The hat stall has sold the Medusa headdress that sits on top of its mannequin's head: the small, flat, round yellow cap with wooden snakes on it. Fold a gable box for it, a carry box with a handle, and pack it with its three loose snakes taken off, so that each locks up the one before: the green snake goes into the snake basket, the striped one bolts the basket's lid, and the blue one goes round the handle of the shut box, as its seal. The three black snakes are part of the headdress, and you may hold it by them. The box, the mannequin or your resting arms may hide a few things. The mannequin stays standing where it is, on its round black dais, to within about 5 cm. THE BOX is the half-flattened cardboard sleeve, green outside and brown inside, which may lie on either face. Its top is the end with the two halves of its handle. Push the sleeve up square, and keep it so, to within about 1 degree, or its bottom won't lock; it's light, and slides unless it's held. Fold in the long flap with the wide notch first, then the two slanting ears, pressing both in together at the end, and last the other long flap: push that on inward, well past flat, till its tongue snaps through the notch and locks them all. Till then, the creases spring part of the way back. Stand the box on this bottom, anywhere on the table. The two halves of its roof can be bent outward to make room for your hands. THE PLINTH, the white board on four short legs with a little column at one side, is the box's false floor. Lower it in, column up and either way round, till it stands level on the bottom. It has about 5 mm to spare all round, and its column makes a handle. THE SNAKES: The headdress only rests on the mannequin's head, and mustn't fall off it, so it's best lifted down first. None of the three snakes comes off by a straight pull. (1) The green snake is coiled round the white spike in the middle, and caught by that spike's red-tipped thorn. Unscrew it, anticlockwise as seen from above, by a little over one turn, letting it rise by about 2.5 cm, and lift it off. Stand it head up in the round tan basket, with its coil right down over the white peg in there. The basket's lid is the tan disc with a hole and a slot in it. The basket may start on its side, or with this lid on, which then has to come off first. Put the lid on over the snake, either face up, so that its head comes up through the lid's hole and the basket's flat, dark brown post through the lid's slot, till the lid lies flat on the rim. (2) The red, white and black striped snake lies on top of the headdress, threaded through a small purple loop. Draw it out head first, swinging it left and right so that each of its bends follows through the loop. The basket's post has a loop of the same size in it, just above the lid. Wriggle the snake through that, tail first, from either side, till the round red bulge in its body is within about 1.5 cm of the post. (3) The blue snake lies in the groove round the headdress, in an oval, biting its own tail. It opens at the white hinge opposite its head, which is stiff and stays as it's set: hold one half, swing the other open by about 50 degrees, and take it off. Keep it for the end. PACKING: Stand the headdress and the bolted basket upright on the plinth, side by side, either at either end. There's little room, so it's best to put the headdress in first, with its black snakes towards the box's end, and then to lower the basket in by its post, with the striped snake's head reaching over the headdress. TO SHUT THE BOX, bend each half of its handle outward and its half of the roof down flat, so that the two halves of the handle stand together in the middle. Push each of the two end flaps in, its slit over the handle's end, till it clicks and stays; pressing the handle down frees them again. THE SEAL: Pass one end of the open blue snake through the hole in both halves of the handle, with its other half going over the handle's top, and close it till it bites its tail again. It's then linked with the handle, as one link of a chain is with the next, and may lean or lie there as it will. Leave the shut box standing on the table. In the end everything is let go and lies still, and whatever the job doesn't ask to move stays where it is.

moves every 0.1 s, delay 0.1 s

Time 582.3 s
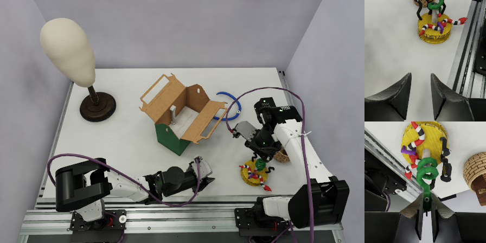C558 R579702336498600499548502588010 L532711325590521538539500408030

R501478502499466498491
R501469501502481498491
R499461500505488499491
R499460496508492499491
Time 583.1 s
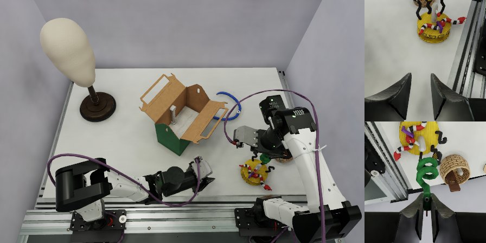C558 R579686335499599513517488598010 L532711325590521538539500408030

R511482522507518501491
R514491526503523502491
R516494529502526503491
R515494532503526504491
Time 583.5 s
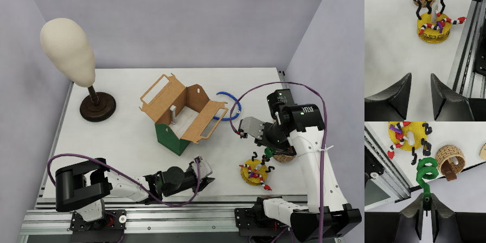C558 R583682339501599517533484593010 L532711325590521538539500408030

R514493532504527504491
R514492532504527504491
R513494532504527504491
R514495532504527505491
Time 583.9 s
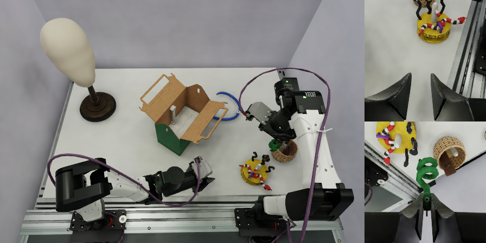C558 R588682346503599515557486581010 L532711325590521538539500408030

R514495531504527505491
R514494532504527505491
R513494532504527505491
R513496531503527505491
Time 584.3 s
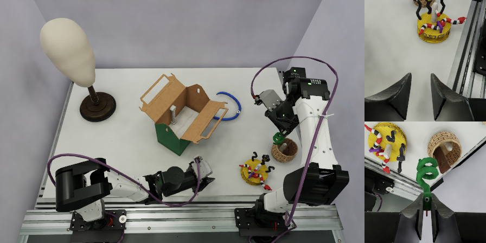C558 R593682353504599514577488563010 L532711325590521538539500408030

R513497530502527505491
R514498527502527505491
R514500524500527506491
R518505518498527506491
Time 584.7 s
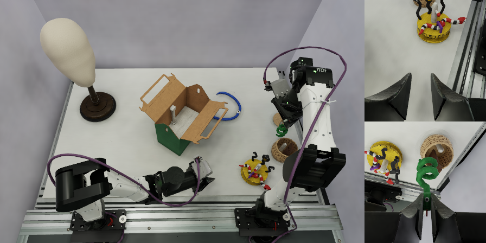C558 R598682361505599514591490540010 L532711325590521538539500408030

R520509514497527506491
R524516508495526506491
R523519504494523506491
R519515503495518505491
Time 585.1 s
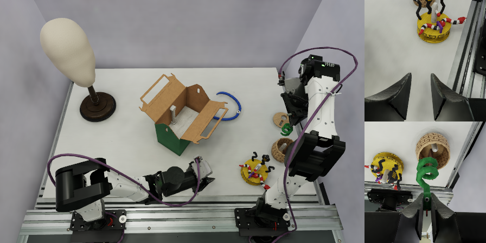C558 R606686364504600508599495515010 L532711325590521538539500408030

R512515503497513504491
R507513503498508504491
R504513503499506503491
R504515502499505503491
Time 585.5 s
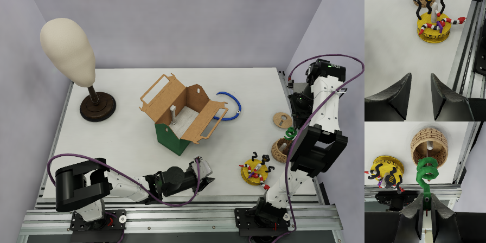C558 R611690363502600503600498501010 L532711325590521538539500408030

R504517502498504503491
R504516503499503503491
R504515504499503503491
R503515504499503503491
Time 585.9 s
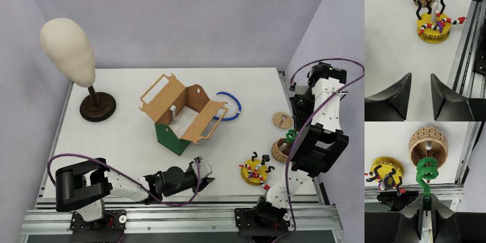C558 R612693362501600501600499497010 L532711325590521538539500408030

R503515504499503503491
R502512504499502502491
R501509505
R500507505
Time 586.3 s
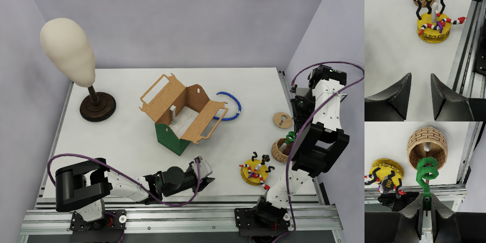C558 R613696361501600500600499495010 L532711325590521538539500408030

R500506504
R500506504
R499506504
R499506504
R499506504
R500506504
R500506504
R500505503
R499504503
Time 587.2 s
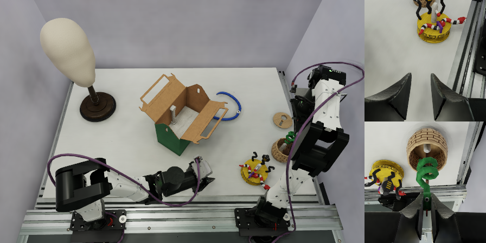C558 R613697362500600500600500494010 L532711325590521538539500408030

R499503503
R499503502
R499503502
R499503502
R499503502
R499503502
R499503502
R499502501
hold
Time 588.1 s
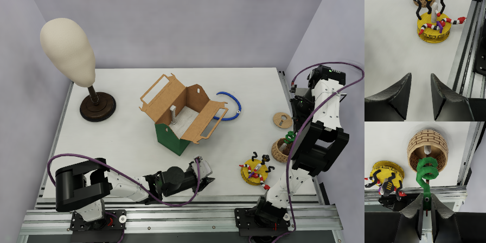C558 R613697362500600500600500494010 L532711325590521538539500408030

hold
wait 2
R500507499501498500491
R501514498502496500491
R501518498502496500491
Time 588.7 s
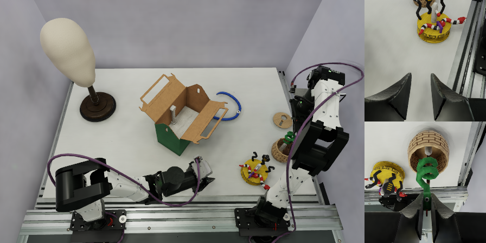C558 R613699362499600499600501494010 L532711325590521538539500408030

R502515501504497499491
R503510504506497498491
R503509504506498497491
R503509504506498497491
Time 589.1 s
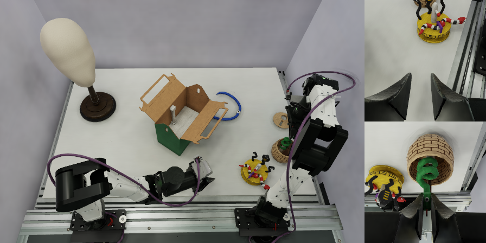C558 R612707361497600497600503495010 L532711325590521538539500408030

R502510503505498498491
R501510503504498499491
R501504504505498498491
R502502504505498498491
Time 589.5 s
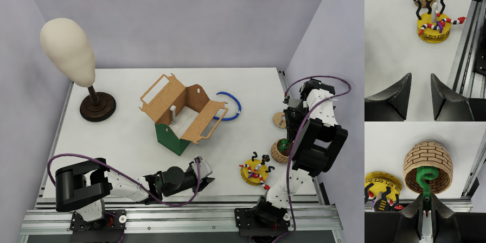C558 R612713361498600498600502495010 L532711325590521538539500408030

R502501504504498498491
R502501503504498498491
R502501503504498498491
R502502503504498498491
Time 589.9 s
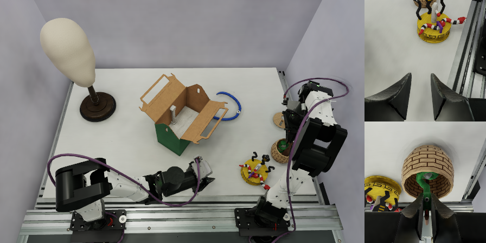C558 R612716361498600498600502495010 L532711325590521538539500408030

R502502503504498498491
R502500504504498499491
R502500504503498499491
R502500504503498499491
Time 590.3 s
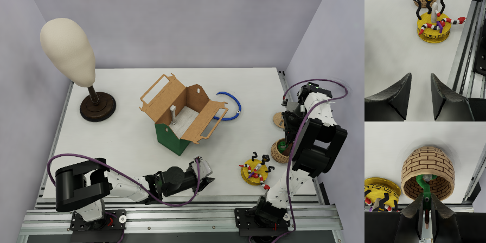C558 R612717361498600499600502495010 L532711325590521538539500408030

R502500504503498499491
R502500504503498499491
R502500504503498499491
R502500504503498499491
R502500504503498499491
R502500504503498499491
R502500504503498499514
R502500504503498499511
R502500504502498499510
R502497502
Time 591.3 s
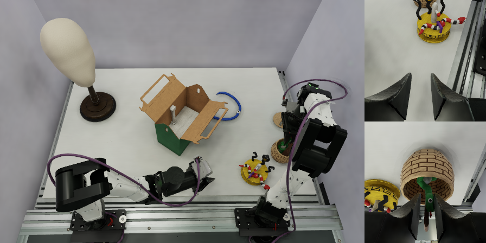C558 R612718362498600500600502496021 L532711325590521538539500408030

R501496501
R501496501
R503484501502499498500
R504473501503499497500
R505454508504499497540
R506436517505498497540
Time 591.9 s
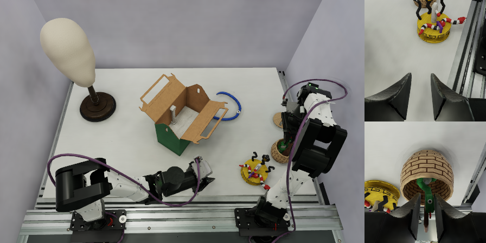C558 R613717362499600501600501496026 L532711325590521538539500408030

R509444530508498497540
R508467535507497499530
R505494531503497502525
R505508534503496503514
